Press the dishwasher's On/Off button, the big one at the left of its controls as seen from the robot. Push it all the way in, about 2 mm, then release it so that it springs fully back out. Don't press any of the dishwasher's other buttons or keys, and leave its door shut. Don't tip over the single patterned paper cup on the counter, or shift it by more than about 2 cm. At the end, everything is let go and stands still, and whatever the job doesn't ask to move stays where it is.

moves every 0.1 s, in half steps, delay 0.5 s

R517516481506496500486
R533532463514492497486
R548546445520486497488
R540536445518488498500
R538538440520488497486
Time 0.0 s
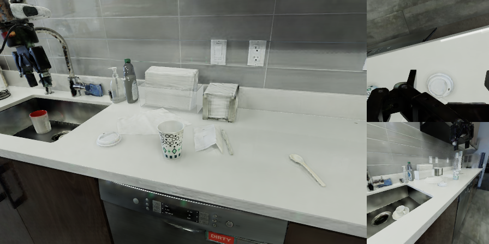C527 R396551408514599490420517557088e358470298

R538540440524486496486
R546548437526484495488
R534538446520488497500
R536540447520488497486
R539544450523486498486
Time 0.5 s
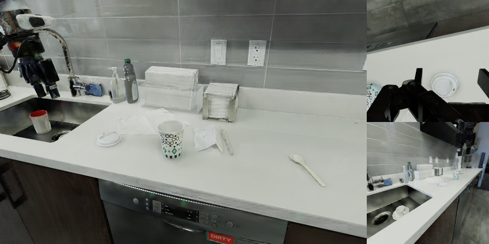C527 R403558404515599497417514554073e356470293

R547554447527484497488
R535542456520488497500
R535544456522488496486
R537546459524486496486
R546554456526484495486
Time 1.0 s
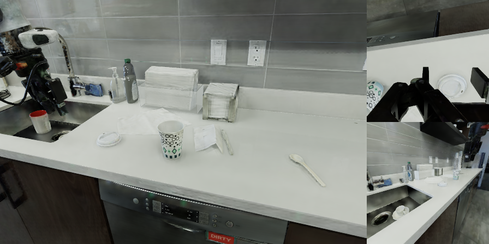C527 R410566395517598509414510549054e352471283

R533542463520488497494
R532546465520488497486
R534548471522486496486
R541558471527484497486
R530548477518488498492
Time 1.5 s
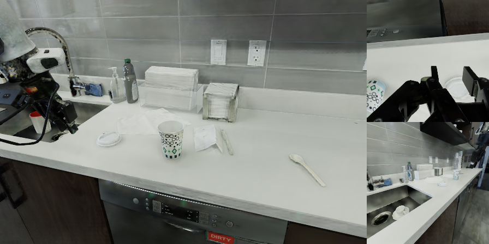C527 R419576388518596522410506544035e352472278

R534556477518488498486
R538560482520486495486
R548570481524484496488
R538558482516488497500
R541562483515488495500
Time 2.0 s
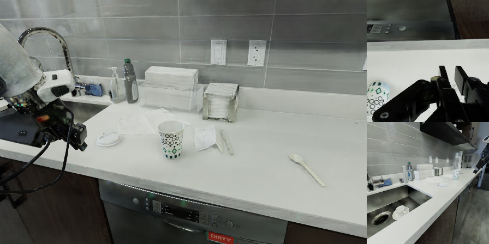C527 R427585381517592535407503538018e358472276

R544566486519486493500
R550576484521484493500e669560463
R540564488517486494490e638556466
R542570492521484495496e653580448
R543574495524482496497e659606428
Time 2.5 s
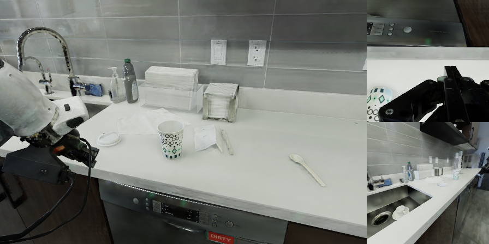C527 R434596377515587547405499531004e374473275

R542580500529482498500
R528560507525486499500
R527562516528486501500
R531564521527486499500
R537570521528486496500e590650425
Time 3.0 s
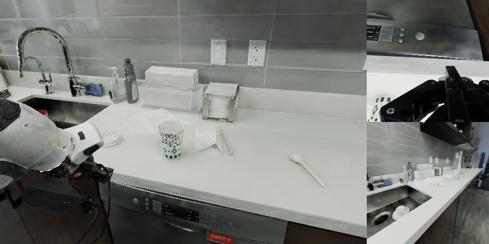C527 R443607374515582555403501525000e395480272

R533558520524488496500
R526554525522490496500
R520548527520492495500
R518542527518492496500
R518538526515492495500
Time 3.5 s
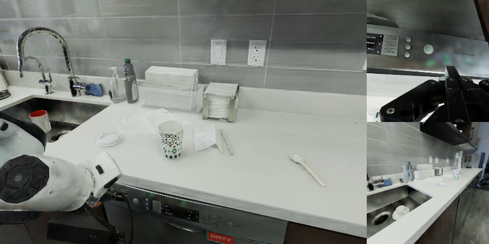C527 R449620372510575565401499516000e415498260

R514534522513492495500
R513530519511494496500
R510526516509494497500
R507524514508494497500
R507524513507492495500
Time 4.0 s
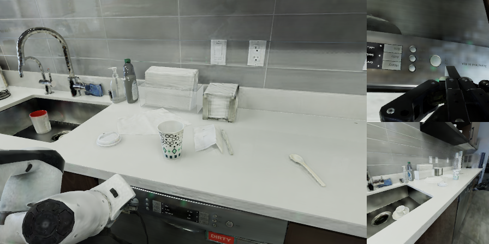C527 R453630374507568573401498511000e424516252

R506524511505492496500
R503520508505494496500
R502516506503494497500
R499510504501494497500
R499508503
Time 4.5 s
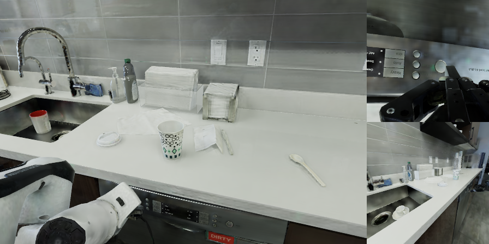C527 R455634377506563577400498509000e427526249

R499506503
R498506501
R498506501
R500506500
hold
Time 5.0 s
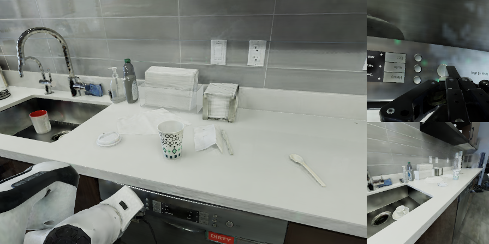C527 R455636378505562578400499508000e428531248

hold
hold
hold
hold
R499504503
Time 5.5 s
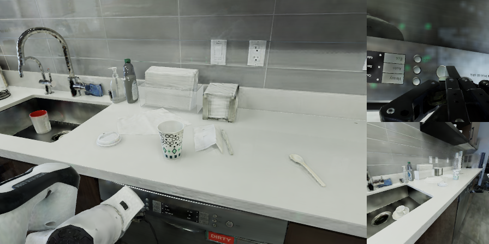C527 R455637378504562578400500506000e428531249

R499510504
R500512506
R501514510
R502514512
R504512511
R507510513
R509510514
R508508512
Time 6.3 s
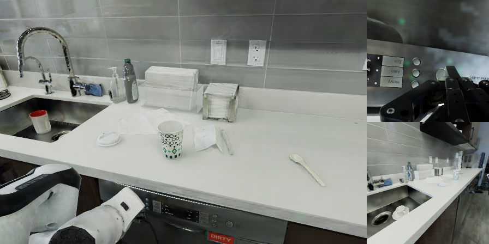C527 R455638378504562578400499505000e429532249

R509506514
R510504516
R511502513
R512500515501506497500
R512500517501506497500
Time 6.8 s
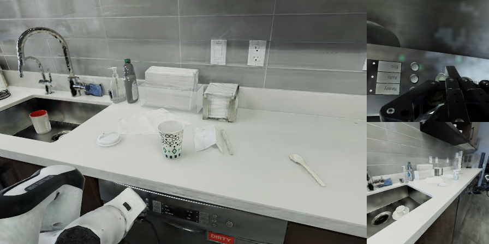C527 R455641381502562578400499504000e431534251

R512500515499506498500
R512500515500506500500
R512500517500506500500
R512498517500506500500
R514498522500506500500
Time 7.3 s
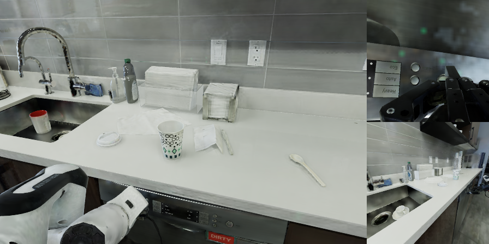C527 R455641383502562579400499503000e433536253

R500500500500500500500
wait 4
R492492473500504500500
R486486448500506500500
R484484442500506500500
R476446420500506500540
R469410407499504498540
R469416424497502499540
R471440442496498499540
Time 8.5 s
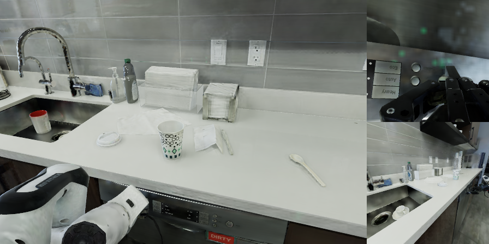C527 R455642384502562579400500503000e432536253

R473472465492498501540
R478488485494498502540
R485490493494498502540
R489490493496500501539
R493492492496500501531
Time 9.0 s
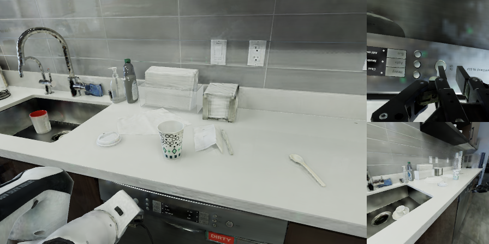C527 R454633373506559581400500507026e423531242

R495494491496500501521
R497496492496502501512
R500498494
hold
hold
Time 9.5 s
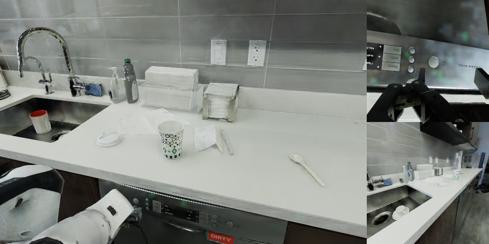C527 R452631371505560580400501506071e420527240

hold
hold
hold
R501500504
R501500504
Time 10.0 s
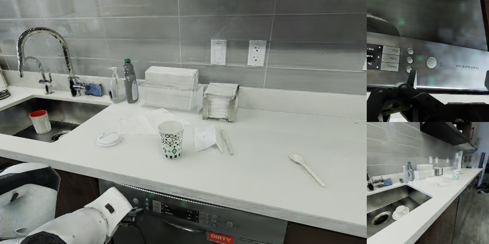C527 R451630370505562578400500506088e419524241

R501500504
R501500504
R501500504
R501500504
R501500504
R501500504
hold
hold
hold
R504500499
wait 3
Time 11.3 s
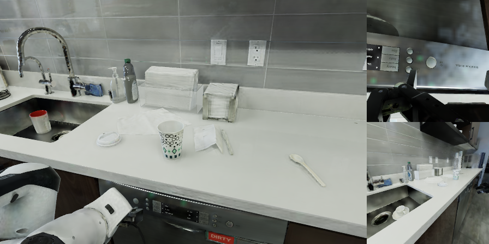C527 R451630370504562579400499506088e419524241

hold
hold
hold
hold
hold
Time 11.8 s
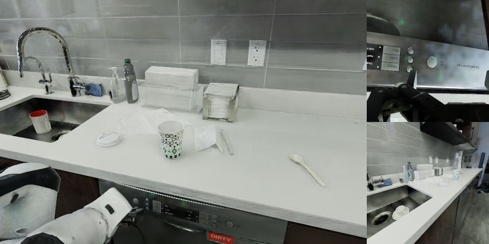C527 R451630370505562579400500506088e419524241

hold
hold
hold
hold
hold
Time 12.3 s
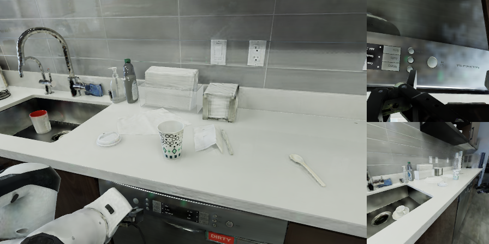C527 R451630370505562579400500506088e419524241

hold
hold
hold
hold
hold
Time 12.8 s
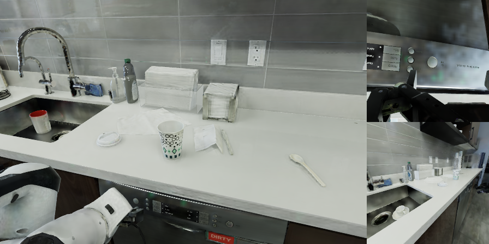C527 R451630370505562579400500506088e419524241

done
